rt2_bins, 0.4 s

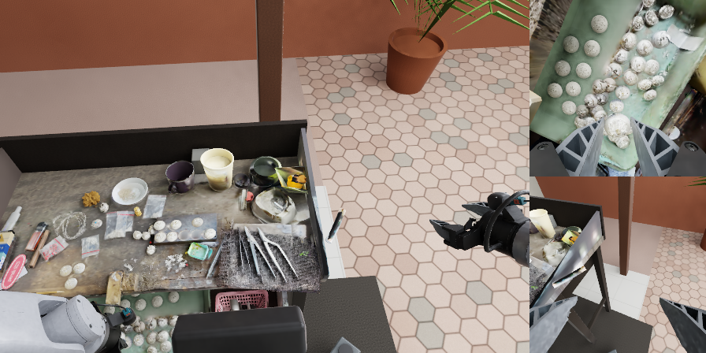R 351 -404 200, 76 30 -58, 36 -93 -2, 82. L 244 296 -37, 28 -1 -96, -83 -51 -24, 26. Camera -37 -15 822, 64 -4 -77, -7 -100 -1

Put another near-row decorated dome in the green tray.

0 128 128 128 128 128 128 1 132 136 65 127 116 138 207
